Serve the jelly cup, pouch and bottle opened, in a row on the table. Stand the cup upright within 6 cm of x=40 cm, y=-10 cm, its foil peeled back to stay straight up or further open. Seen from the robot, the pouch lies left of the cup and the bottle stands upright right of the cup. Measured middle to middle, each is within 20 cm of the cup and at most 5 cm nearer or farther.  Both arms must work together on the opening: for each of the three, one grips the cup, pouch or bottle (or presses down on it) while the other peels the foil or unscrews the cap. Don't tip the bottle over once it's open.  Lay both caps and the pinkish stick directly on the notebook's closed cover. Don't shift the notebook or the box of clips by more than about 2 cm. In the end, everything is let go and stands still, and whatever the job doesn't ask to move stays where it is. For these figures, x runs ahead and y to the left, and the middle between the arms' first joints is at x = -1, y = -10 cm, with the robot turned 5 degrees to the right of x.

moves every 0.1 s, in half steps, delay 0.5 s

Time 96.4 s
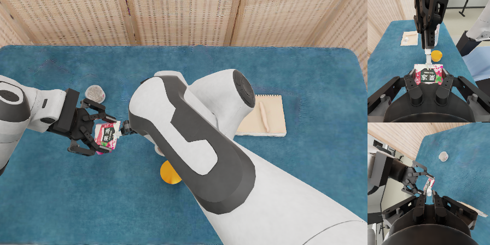C569 R466657307429571504566564539016e545556208 L455671308570571492489500401069e428554219

R508490499499502498490
R522480500
R545476503495504493490
R566476507491508489490
R587486512488512481490 L500506496500500504490
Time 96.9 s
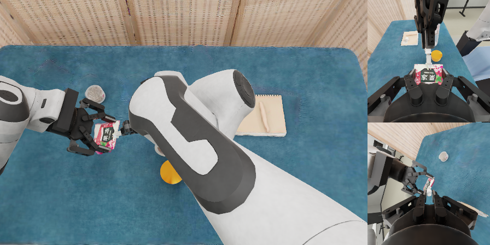C569 R466657307429570504566564539016e545556208 L455670308570571492489500401069e428554219

R597496516486514477490 L501512493499500507490
R588502514486514477490 L503514490499500509490
R585516517484514476490 L505522485500498515490
R583530522483516475490 L508530482500496522490
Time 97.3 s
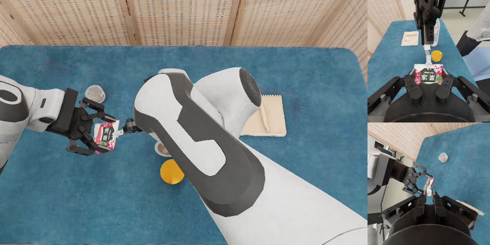C569 R470654308429571504567564537016e546555206 L455670308570571492489500401069e428553218

R582538527483518475490 L510536477502496525490
R583544533483518475490 L514542471501496530490
R581552538482520473490 L514546466503494533490
R580556543484520472490 L513548462504494535490
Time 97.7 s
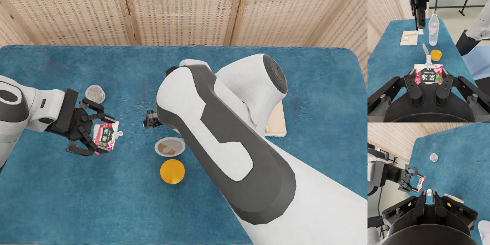C569 R484654311436577505574560530016e548554204 L454671307569572491488500401069e428553218

R578556548485520474490 L512550461504492537490
R577556555487520473490 L512550461504492537490
R578556559487522473490 L510550461504492537490
R577556561489522472490 L509550464504494537490
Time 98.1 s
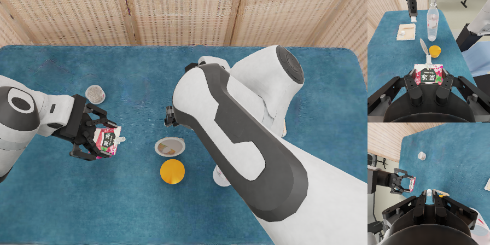C569 R497658313446584504583553520016e549554205 L455676305560579491488498401069e429553216

R577558561491522473490 L507550465506494536490
R577558561493522473490 L509550468506494536490
R578558563493524473490 L508550471508494536490
R579558567495524472490 L509552475508494536490
